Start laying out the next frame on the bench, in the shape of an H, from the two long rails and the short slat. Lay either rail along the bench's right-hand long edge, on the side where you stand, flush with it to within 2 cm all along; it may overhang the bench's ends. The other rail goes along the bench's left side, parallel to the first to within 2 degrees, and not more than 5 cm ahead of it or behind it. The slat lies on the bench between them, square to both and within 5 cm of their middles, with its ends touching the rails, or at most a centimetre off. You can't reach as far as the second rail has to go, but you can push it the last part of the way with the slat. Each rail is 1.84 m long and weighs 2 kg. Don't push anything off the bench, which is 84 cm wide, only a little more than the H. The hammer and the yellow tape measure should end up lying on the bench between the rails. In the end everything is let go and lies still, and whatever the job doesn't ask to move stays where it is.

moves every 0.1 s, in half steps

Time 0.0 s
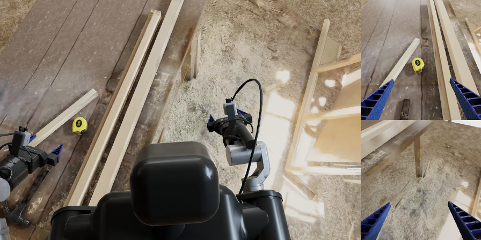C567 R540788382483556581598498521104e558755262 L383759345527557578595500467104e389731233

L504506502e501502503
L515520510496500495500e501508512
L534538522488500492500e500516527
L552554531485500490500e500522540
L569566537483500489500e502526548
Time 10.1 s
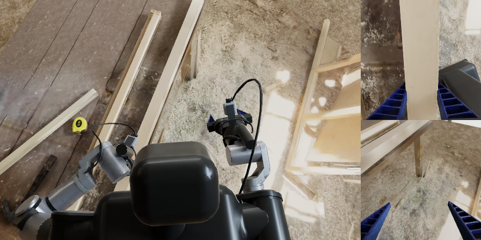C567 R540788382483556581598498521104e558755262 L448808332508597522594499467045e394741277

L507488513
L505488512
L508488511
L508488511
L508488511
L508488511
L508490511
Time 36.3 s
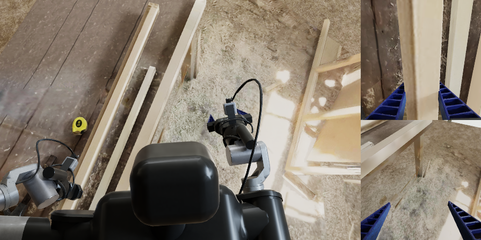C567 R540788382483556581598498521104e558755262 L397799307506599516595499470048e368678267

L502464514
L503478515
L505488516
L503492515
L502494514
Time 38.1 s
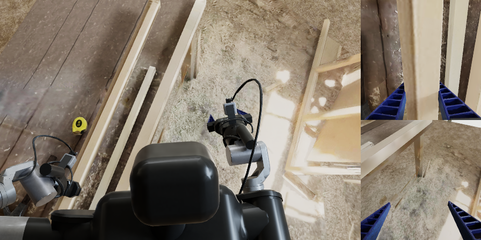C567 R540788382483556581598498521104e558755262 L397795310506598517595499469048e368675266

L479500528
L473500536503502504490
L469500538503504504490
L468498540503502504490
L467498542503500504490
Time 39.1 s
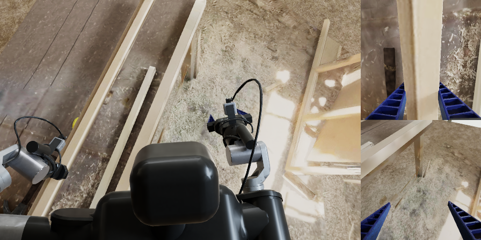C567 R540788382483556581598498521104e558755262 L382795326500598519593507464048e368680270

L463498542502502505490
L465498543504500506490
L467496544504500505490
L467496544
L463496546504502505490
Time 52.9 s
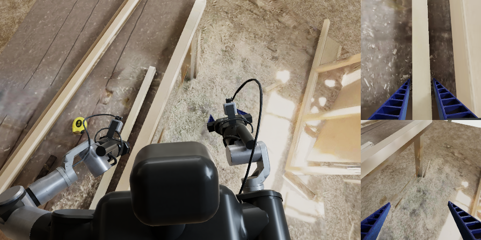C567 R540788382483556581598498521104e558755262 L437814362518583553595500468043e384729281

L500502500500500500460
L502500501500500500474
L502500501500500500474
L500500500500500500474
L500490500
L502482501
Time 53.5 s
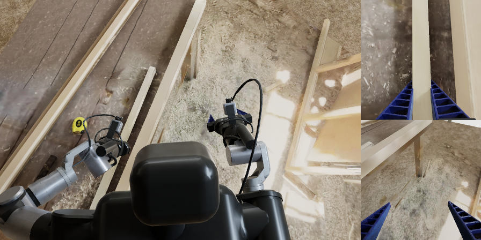C567 R540788382483556581598498521104e558755262 L437813361518583552595499468027e384729281

L500456504
L501434507
L501422512
L503426508
L503444508
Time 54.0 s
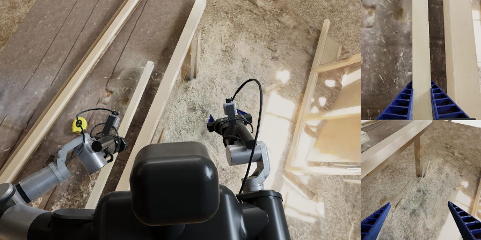C567 R540788382483556581598498521104e558755262 L436801361518584552595499468028e380723282

L503460508
L502480505
L500488509
L499492506
L499492506
L500494504
L502494505
L502494505
L502494505
L502494505
L502494505
L500494504
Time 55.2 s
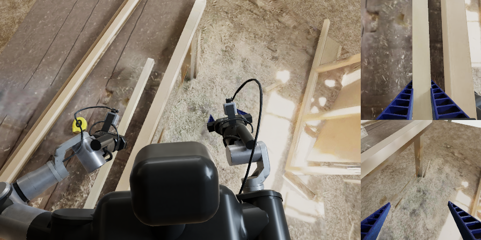C567 R540788382483556581598498521104e558755262 L437796361518583552595500468028e379721283

L500496504
L501498503
L499498502
hold
L499498502500498500490
L497498501500494500490
L496496503500488500490
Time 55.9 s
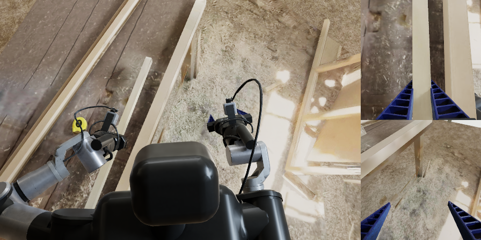C567 R540788382483556581598498521104e558755262 L436796362516583553596500471028e379721283

L496498503500484500490
L496498503500478500490
L495498502500472500490
L495496502501466498490
L493496501501464498490
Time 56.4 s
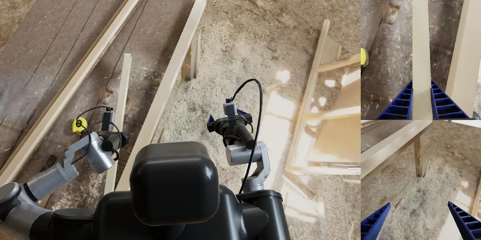C567 R540788382483556581598498521104e558755262 L434795363502583556600499497028e384727284

L493496501500464500490
L492496503500464500490
L493494505502462501490
L489496503500462500490
L492496503500464500490
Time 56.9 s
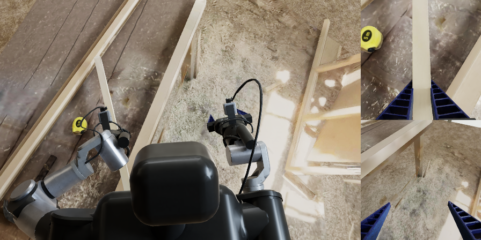C567 R540788382483556581598498521104e558755262 L432794363483583553595499531028e393735287

L488496505499462502490
L492496503500462500490
L490496502502462501490
L494498490499462502490
L499498479500462500490
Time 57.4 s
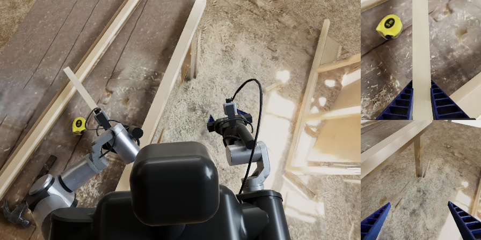C567 R540788382483556581598498521104e558755262 L430794361466583544578499562028e402738294

L507498465500462500490e515486537
L509498455499462502490e483420586
L509496446500466504490
L506492440501466507490
L502494461499480506490e513430558
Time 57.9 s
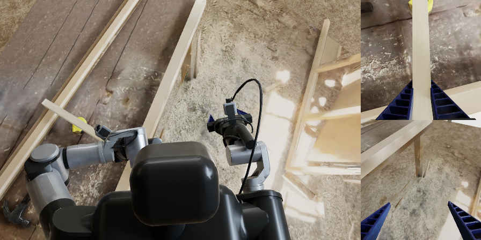C567 R540788382483556581598498521104e558755262 L434794348454584530554499584027e404723311

L503494468500486504490
L505498460501480503490
L511500456499484502490e524472528
L506498471499488502490
L505500478498490499490
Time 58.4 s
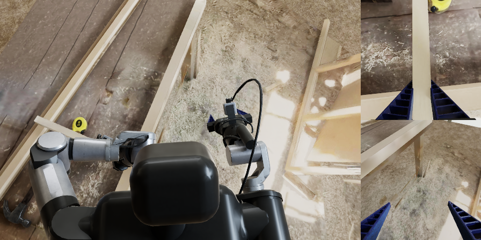C567 R540788382483556581598498521104e558755262 L436793340450583523541499591028e408716317

L505502478496490498490
L504502479497492496490e506474514
L501500485499494497490e506466519
L495498493
L497502492497496496490
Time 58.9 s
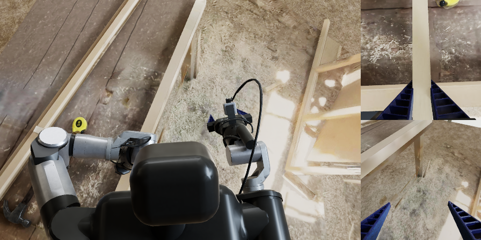C567 R540788382483556581598498521104e558755262 L438794336452585519535499594028e408712319

L498504490496494491490e488472505
L497504492496496491490e487462507
L495504497497500489490
L495506497494500486490
L495504497495498488490
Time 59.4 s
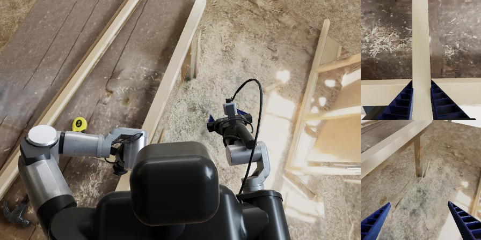C567 R540788382483556581598498521104e558755262 L438795334461591515534499594028e404706319

L498502499496498494490e490476502
L497502496e499480506
L492500503
L491502500
L493500501
L493500501
L494500499
L494500499
L494500499
L494500499
L496500500
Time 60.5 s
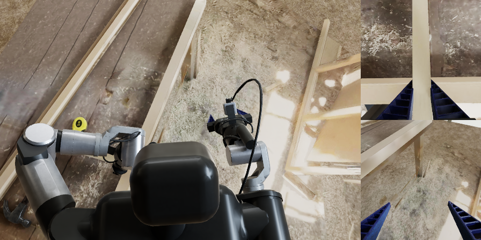C567 R540788382483556581598498521104e558755262 L438795334463592513533499594028e402704319

L496500500
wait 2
L495500502
L490500502
L484502505
L480502508
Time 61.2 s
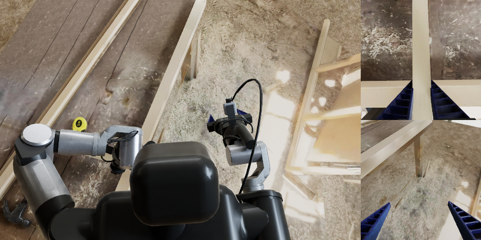C567 R540788382483556581598498521104e558755262 L437795335463592513533500594028e401703318

L478502507
L478502507
L469502509e481482493
L461502511e479482489
L453500517
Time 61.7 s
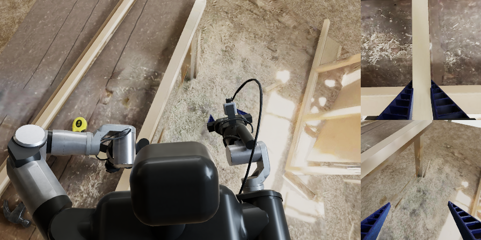C567 R540788382483556581598498521104e558755262 L432796336465593513534500594027e397700316

L448502518502498501490
L445502519
L444502517
L447502516
L444502517499496502490
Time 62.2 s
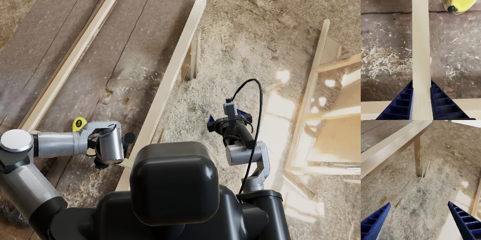C567 R540788382483556581598498521104e558755262 L423796340466593514535499594027e391698312

L443502518
L443502518
L445500515
L444500514
L443500516499498502490
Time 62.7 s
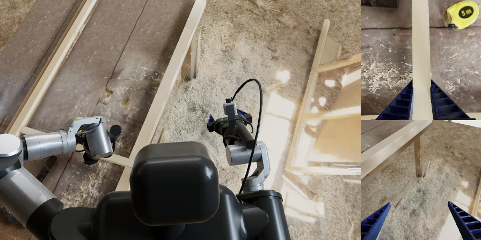C567 R540788382483556581598498521104e558755262 L412797344467594513535499594028e386695308

L441500515
L443500516
L444500514
L443500516
L441498515501496503490
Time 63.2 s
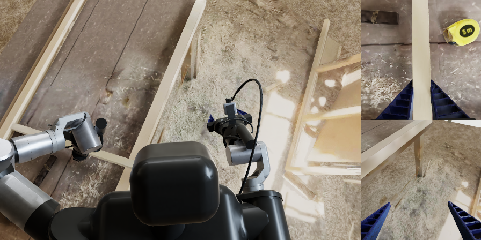C567 R540788382483556581598498521104e558755262 L403797347468594513535499594027e383692304

L441498515
L443498516
L443498516499496502490
L440498516
L439498518e489504483
